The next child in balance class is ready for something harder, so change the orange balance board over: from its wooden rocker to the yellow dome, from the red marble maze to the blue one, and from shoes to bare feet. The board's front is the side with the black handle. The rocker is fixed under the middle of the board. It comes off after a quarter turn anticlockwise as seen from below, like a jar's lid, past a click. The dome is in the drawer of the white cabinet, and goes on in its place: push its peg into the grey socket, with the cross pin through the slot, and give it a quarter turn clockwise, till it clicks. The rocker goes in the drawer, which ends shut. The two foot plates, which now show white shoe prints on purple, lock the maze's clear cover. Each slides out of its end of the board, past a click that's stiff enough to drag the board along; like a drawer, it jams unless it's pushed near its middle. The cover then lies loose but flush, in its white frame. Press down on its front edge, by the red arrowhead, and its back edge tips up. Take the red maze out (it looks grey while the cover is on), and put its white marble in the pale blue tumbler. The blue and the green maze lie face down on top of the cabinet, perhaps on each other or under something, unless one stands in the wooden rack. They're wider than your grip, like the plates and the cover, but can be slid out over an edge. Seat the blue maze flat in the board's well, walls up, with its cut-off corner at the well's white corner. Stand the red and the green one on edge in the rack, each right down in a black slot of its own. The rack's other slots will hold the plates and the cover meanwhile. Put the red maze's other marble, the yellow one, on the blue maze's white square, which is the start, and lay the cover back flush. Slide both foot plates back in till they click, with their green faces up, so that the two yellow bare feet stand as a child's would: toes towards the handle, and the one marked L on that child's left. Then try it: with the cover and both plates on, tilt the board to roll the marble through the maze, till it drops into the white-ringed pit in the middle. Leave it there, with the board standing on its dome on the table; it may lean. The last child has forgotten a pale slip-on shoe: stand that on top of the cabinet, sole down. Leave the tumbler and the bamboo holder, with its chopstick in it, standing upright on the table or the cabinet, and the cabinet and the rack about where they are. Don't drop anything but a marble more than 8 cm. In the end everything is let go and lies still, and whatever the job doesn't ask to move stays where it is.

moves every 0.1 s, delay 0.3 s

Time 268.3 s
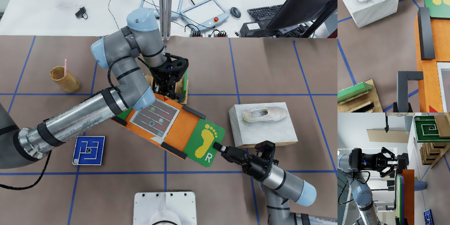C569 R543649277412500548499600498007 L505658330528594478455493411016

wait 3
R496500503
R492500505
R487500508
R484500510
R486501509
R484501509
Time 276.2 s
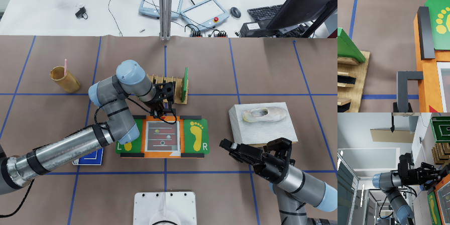C569 R545631276412499548498600499022 L498685321532594496502495400016

L499516496
L499517497
L500517497
L500517498
L500513498
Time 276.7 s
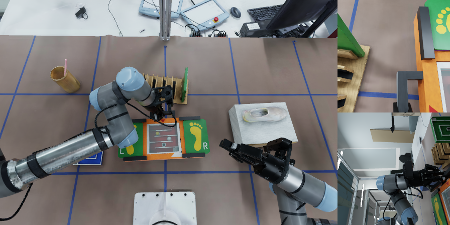C569 R545631276412499548498600499022 L497690320533595498508495400016

L501509498
L502505498500500500514
L502502498500500500512
L502501498500500500512
L502501498500500500512
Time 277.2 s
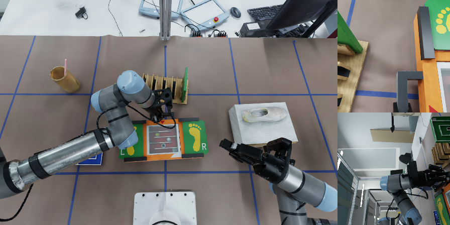C569 R545631276412499548499600499022 L497694319532595498508495400016

L501500499500500500510
L500501499
hold
hold
hold
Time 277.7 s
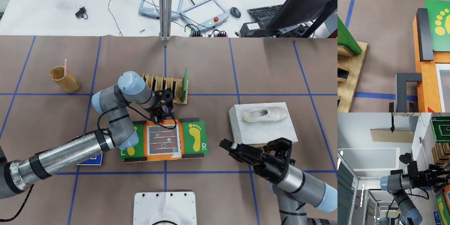C569 R545631276412499548499600499022 L497694319533595498508495400027

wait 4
L493483501
L487465501
L482448502
L478437503
L476432502
L475429502
L480445501
L486462501
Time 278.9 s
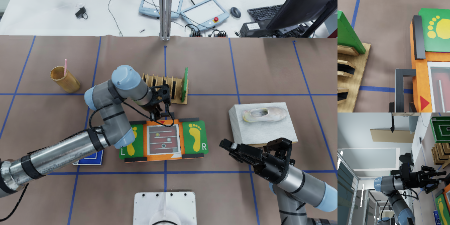C569 R545631276412499548499600499022 L494684319532595498508495400027

L492478501
L496488501
L498494501
L499497501
L499498501
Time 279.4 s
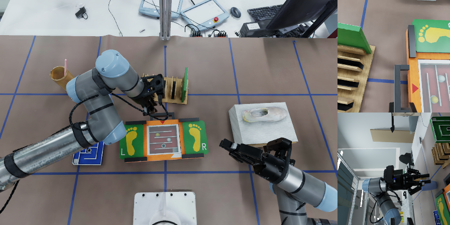C569 R545631276412499548499600499022 L489670319532595498508495400027

hold
hold
hold
hold
hold
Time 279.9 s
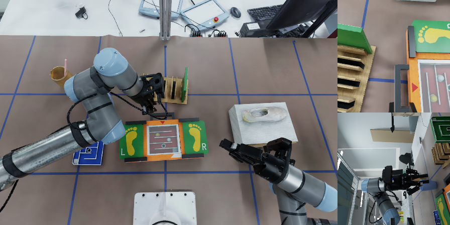C569 R545631276412499548499600499022 L488669319532595498508495400027

R496505501498501499500
R486518503494504498500
R473538505488508496500
R457560505482513494500
R445579503477517492500
R435591498474522491500
R431594492474525491500
R430590485476527491500
R434580479480527492500
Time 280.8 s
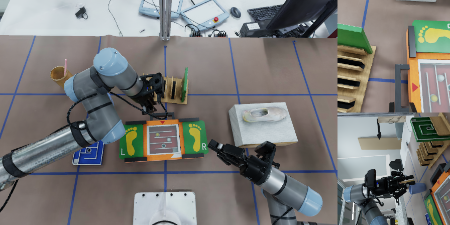C569 R538641277416508554502599488022 L488669320532595498508495400027

R440566475485525493500
R450550474489521495500
R462534478493516496500
R475520485496510498500
R485511490498506498500
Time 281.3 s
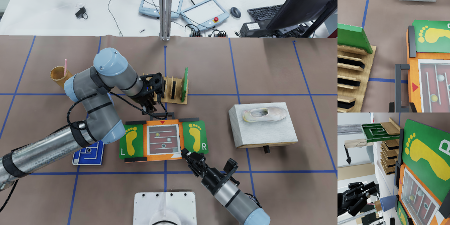C569 R516670273436532570504592461022 L488669320532595498508495400027

R492506495499503499500
R496503497
R498502499
R499501499
hold
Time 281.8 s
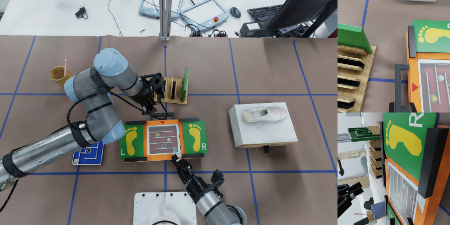C569 R509677268445537575502590457022 L488669319532595498508495400027

hold
L501501500499499500500
L501503498497495501500
L502506496493490503500
L503510493488483506500
L504513490484476509500
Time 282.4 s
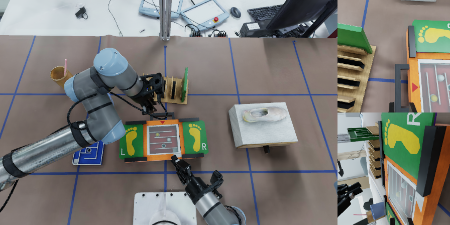C569 R508677268446538575502590457022 L488669319532595498508495400027

L505515487480470512500
L506516484477464515500
L507516481474458518500
L508514478473454520500
L509512476473451523500
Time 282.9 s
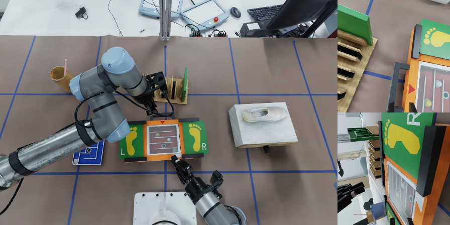C569 R508677268446538575502590456022 L489671318528596493524486404027

L510509474473450525500
L512506473474449526500
L512502473475450527500
L513499473477452527500
L513497475480455527500
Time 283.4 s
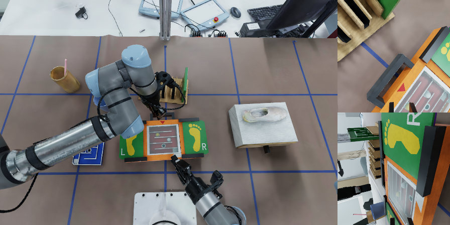C569 R508677268446538575502590457022 L491675312516596476567472432027

L513495477482459526500
L512495480485465523500
L510495483488471519500
L507496488491479514500
L505497492494487509500
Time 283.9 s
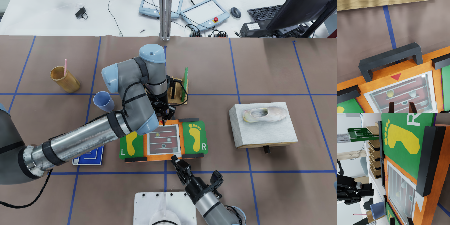C569 R508677268446538575502590457022 L496675303506590457598486484027

L503498495497493505500
L501499497498496503500
hold
hold
hold
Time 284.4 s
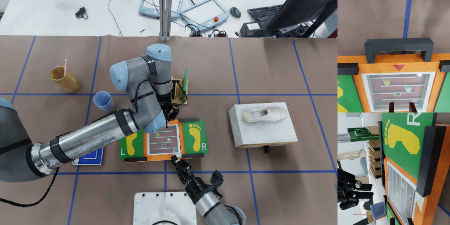C569 R508677268446538575502590457022 L498674300504587450600499505027

hold
hold
L500506501501500500485
L500512502501500500485
L500517503501500500485
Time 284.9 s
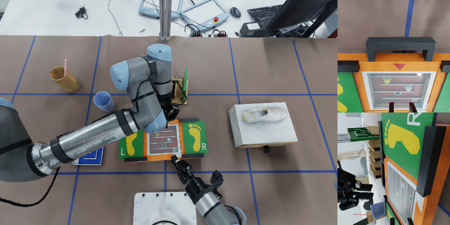C569 R508677268446538575502590457022 L498674299503586450600500508027

L499517503
L498518502500500500482
L498517502500500500488
L498517502500500500488
L498517502500500500488
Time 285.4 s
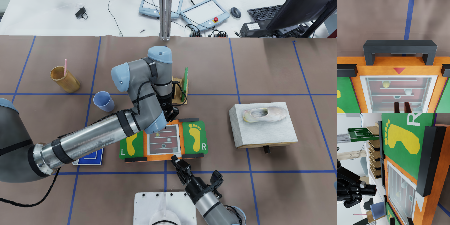C569 R508677268446538575502590457022 L498677300503587450600500508012

L498515502500500500495
L498514502
L498513501
L498512501
L498510501
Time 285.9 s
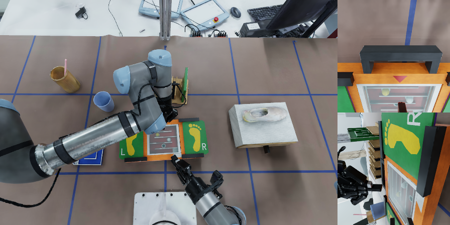C569 R508677268446538575502590457022 L498682300504587450600500508000

L498509500
L498508500
L498508500
L498508500
L498507501
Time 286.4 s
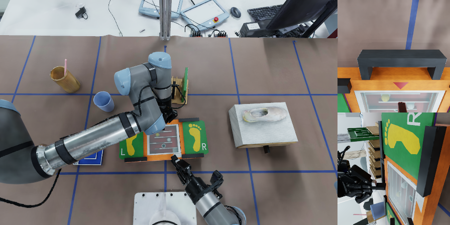C569 R508677268446538575502590457022 L498685301504587450600500508000

L498506501
L498506501
L499505500
L499505500
L499504500
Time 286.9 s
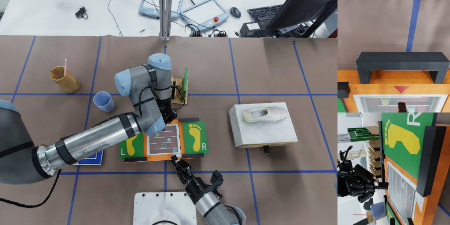C569 R508677268446538575502590457022 L498686301504587450600500508000

L499505500
L499505500
L499505501
L499504501
L499504501
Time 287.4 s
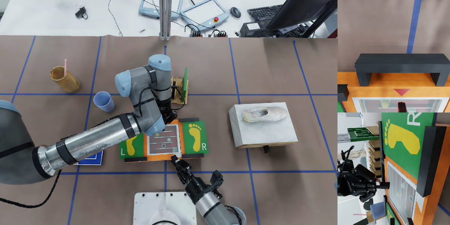C569 R508677268446538575502590457022 L498688300504587450600500508000

L499504500
L499504500
L499504500
L499503500
L499503500
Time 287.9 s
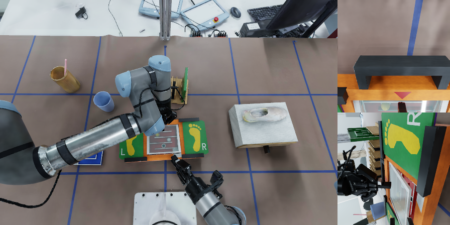C569 R508677268446538575502590457022 L498689301504586450600500508000

L499502500
hold
hold
hold
R499502504
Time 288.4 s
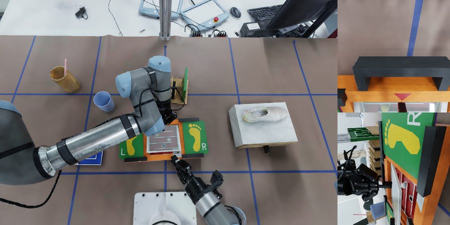C569 R508677268446538575502590457022 L498689300504587450600500508000

R497503507
R495505510
R494507512500499500500
R493507513
R492507513
R492507512
R492507512
R492507511
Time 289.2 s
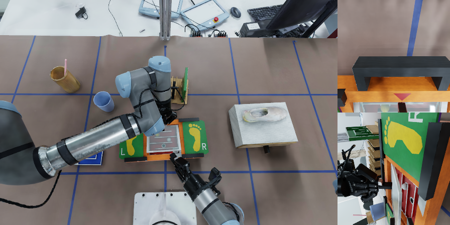C569 R507678271445538575503590456022 L498689301504587450600500508000

R493506511
R493506511
R493506511
R494503511 L499499500
R496500510 L499497500
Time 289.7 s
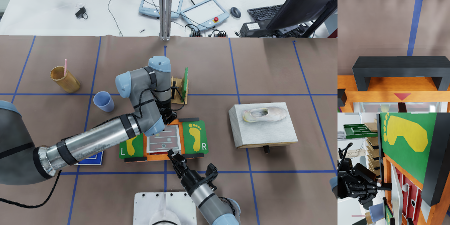C569 R504680274445538575503590457022 L498689301504587450600500508000

R497497510 L499497500
R498496510 L499497500
R499495510 L499497500
R499493510 L500497501
R499495507 L500498501
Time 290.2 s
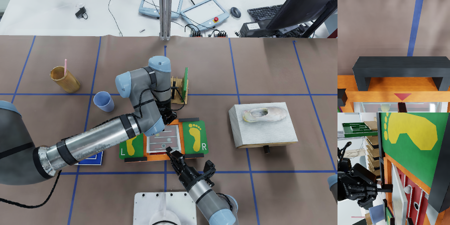C569 R503681277445538575503590457022 L497689300504587450600500508000

R499496505 L500498501
R500498503499500500478
R500499502499500500478
R500499501499500500478
hold
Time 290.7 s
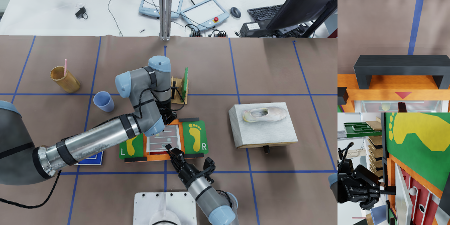C569 R502679279445538574503590457022 L497689300503587450600500508000

R501500501500500500488
R501500501500500500493
R501500500500500500494
R500500500500500500494
hold
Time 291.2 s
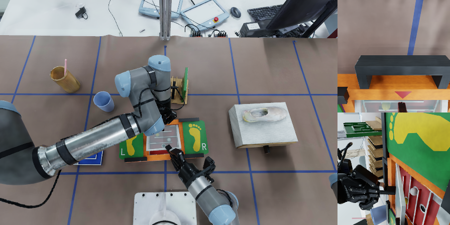C569 R502679280445538574503590456006 L497688301504587450600500508000

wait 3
L500496504
L500492508
L500487512
L501486512
L501484513
L501483513
L500482513
R500494500 L501481512498500500514
R501487500 L501481510498500500508
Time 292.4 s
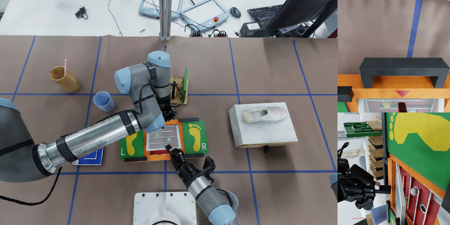C569 R502679280445538574503590456006 L497686303503587450600501508000

R501481500 L501480508497500500515
R501476500 L501481506496500500515
R504475500 L501482505496500500513
R507476500 L501484504496500499511
R509476500 L501486504497500499509
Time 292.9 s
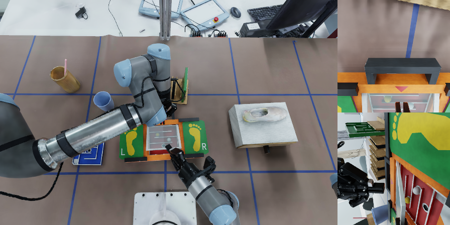C569 R502677280445538574503590456006 L497681306503586449600501508009

R510478500 L501488503497500499506
R512480500 L501490503498500500509
R514481499 L502491502498500500506
R516482499 L502492502498500500506
R518482499 L502493502499500500506
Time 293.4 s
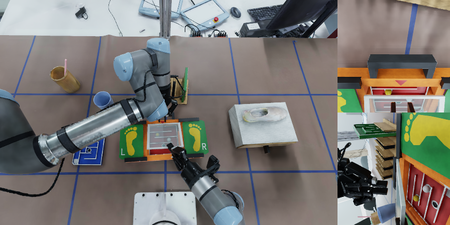C569 R504670280445538574503590456006 L497677307504584445600501508022

R518482500 L501493502
R519482500 L501493502499500499500
R519482500 L501493502
R517484500 L502493502
R517484500 L502494501
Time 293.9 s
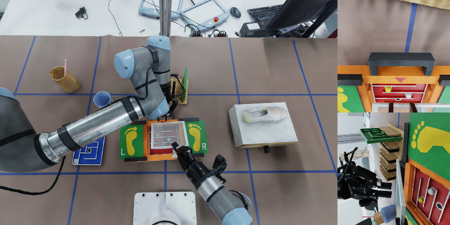C569 R509664280445538574503590456006 L497675308504583444600501508028

R517484500 L502495501
R517483500 L502496501
R518483500 L502497501
R518482500 L502497501
R518482500 L502497501
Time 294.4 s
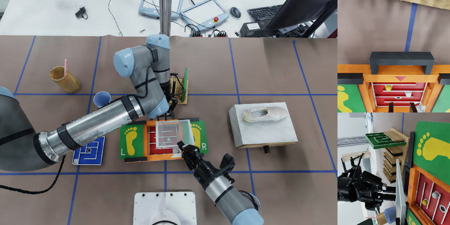C569 R514660280445538574503590456006 L496674308504582443600501508028

R518482500 L501498500
R516484500
R517484500
R517484500
R518484499
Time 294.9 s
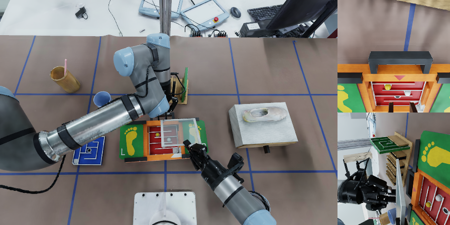C569 R519655280445538574503590456006 L497673308504582443600500508028

R518483499
R518483499
R518482500
R519482500
R517484500
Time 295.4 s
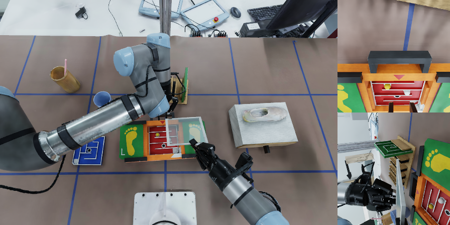C569 R524650280445538574503590456006 L497673308504582443600500508028

R517484500
R517484500
R517483500
R518483500
R518482500
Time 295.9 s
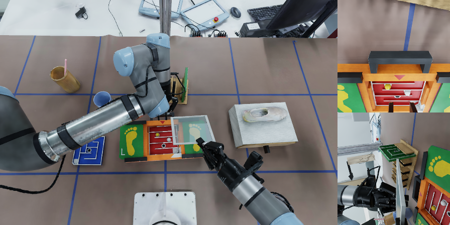C569 R530645280445538574503590456006 L497673308504582443600500508028

R518482500
R519482500
R517484500
R517484500
R517483500
